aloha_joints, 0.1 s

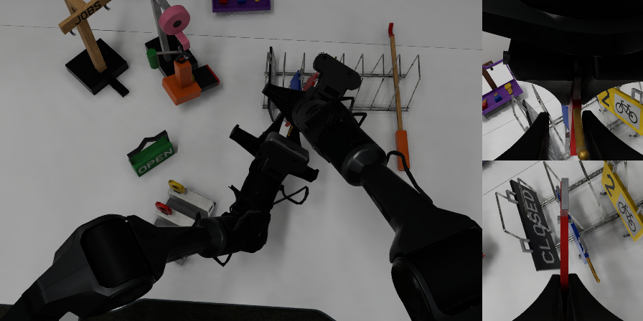R joints 26 110 -76 -23 26 69, 461 -127 153, 60 11 -79, -32 -88 -35, 5. L joints -56 139 -83 -49 -56 49, 440 -106 134, 95 -29 -10, -30 -89 -35, 23. Camera 4 -54 954, 40 3 -92, 7 -100 0
[-0.982, 2.421, -1.452, -0.862, -0.980, 0.857, 0.23, 0.451, 1.921, -1.321, -0.409, 0.461, 1.211, 0.05]

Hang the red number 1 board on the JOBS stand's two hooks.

[-0.974, 2.441, -1.473, -0.853, -0.966, 0.859, 0.22, 0.451, 1.921, -1.321, -0.409, 0.461, 1.211, 0.00]
